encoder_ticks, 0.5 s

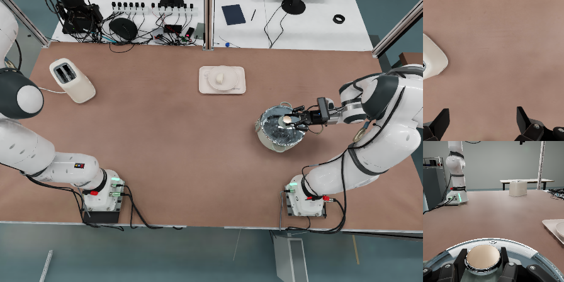R joints 15 10 -40 -152 64 87 -164, 322 -418 186, -2 98 -22, 100 2 0, 48. L joints -3 4 -3 -84 2 84 -4, 554 494 483, -5 2 -100, -2 -100 -2, 88. Camera -170 -21 1092, 37 -1 -93, 2 -100 2
2220,2166,1591,321,2774,3043,186,48,2019,2094,2009,1095,2068,3006,2004,88

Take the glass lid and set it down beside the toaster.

2246,1980,1624,278,2774,3113,333,8,1969,2059,1962,1020,2058,3050,1897,83
